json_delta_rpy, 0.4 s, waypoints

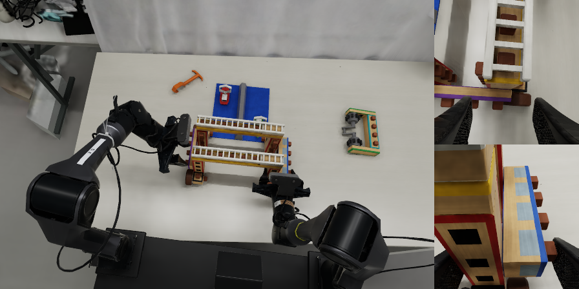R 266 -137 75, 87 1 -49, 2 -100 0, 74. L 266 149 148, -3 -51 -86, -100 -4 6, 54. Camera -38 35 950, 39 3 -92, 11 -99 2

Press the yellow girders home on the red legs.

{"right": {"position": {"x": 0.0, "y": -0.2, "z": 0.0}, "grip": 0.34}, "left": {"position": {"x": -1.9, "y": 4.0, "z": 9.5}, "rotation": {"roll": -0.5, "pitch": -0.9, "yaw": -1.7}, "grip": 0.55}}
